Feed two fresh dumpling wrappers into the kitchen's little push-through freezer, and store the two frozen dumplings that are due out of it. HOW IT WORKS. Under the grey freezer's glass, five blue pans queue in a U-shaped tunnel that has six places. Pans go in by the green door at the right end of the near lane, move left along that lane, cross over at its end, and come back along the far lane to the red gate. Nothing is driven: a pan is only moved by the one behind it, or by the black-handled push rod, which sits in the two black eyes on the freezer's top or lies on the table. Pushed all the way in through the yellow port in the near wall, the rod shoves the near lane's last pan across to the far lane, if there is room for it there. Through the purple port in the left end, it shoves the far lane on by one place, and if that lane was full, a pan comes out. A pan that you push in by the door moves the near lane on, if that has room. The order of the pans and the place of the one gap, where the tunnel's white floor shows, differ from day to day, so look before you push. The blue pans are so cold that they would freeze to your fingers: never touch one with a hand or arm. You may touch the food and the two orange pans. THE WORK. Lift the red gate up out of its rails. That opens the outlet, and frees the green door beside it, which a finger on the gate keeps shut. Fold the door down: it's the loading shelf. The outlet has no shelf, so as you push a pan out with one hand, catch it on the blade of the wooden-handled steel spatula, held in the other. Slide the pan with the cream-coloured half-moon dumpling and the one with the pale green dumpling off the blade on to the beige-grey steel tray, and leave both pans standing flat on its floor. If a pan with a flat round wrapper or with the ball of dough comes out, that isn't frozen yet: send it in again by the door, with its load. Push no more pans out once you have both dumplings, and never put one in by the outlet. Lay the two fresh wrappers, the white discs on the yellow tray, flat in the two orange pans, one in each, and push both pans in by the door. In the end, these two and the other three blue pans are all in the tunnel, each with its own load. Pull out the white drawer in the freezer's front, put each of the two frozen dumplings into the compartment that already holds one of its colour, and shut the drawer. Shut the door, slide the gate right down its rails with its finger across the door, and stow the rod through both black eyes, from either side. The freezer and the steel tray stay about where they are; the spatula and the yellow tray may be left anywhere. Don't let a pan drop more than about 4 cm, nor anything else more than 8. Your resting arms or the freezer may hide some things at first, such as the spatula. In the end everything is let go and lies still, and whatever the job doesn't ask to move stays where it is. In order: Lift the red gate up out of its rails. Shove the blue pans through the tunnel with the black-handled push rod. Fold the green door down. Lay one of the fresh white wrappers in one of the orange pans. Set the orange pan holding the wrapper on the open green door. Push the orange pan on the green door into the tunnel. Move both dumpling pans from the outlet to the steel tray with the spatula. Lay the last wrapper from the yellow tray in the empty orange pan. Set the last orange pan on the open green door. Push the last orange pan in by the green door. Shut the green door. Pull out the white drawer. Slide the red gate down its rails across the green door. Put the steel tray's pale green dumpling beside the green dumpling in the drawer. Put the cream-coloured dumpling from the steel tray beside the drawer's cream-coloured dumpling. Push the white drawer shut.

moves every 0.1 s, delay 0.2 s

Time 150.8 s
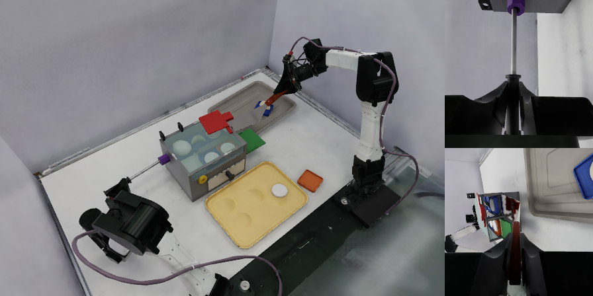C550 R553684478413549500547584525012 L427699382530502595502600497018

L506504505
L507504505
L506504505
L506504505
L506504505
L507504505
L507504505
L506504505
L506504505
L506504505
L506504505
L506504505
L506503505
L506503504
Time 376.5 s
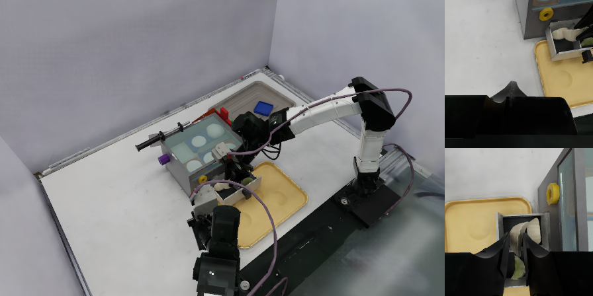C550 R507701381436565459445499584021 L489687341462550578590499544000

hold
R500509500
R499517500
R499517500
R500521500
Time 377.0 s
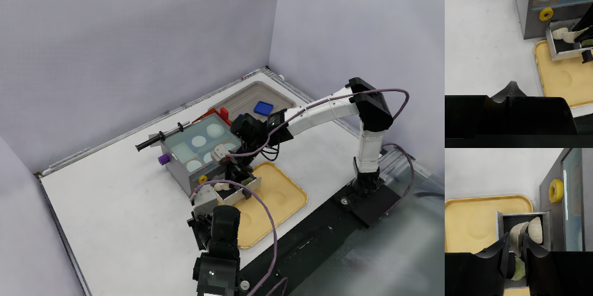C550 R508703381438567459445500584021 L489687341462550578590499544000

R502521500
R503523499
R504523499
R504522499
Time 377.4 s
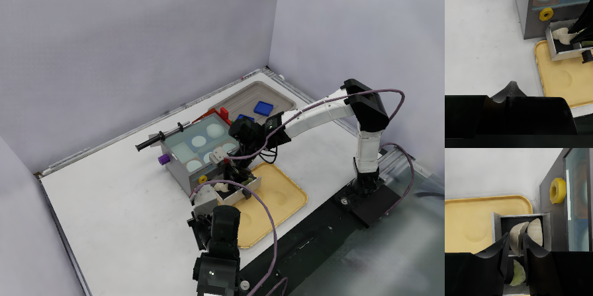C550 R507706381437566459445500584021 L489687341462550578590499544000

R504519500
R503517500
R504512499
R505508499
